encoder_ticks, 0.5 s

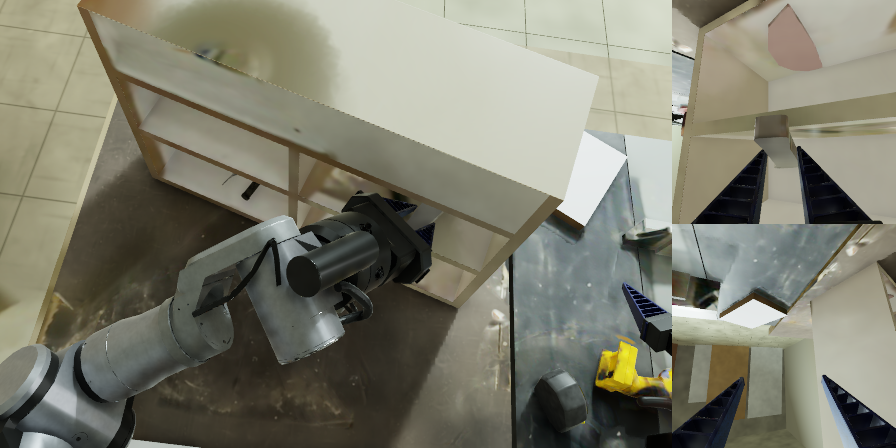R joints -12 -52 -31 -115 -72 76 80, 462 -367 203, 73 27 -63, -34 94 0, 78. L joints -61 27 -34 -101 39 68 -112, 523 -79 171, 58 -52 -63, 67 74 0, 31. Camera 195 45 829, 42 -2 -91, 11 -99 8
1913,1453,1693,735,1228,2916,2953,78,1348,2361,1661,901,2493,2825,778,31

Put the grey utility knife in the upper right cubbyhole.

1913,1453,1693,735,1228,2916,2953,78,1348,2359,1658,909,2493,2828,779,0
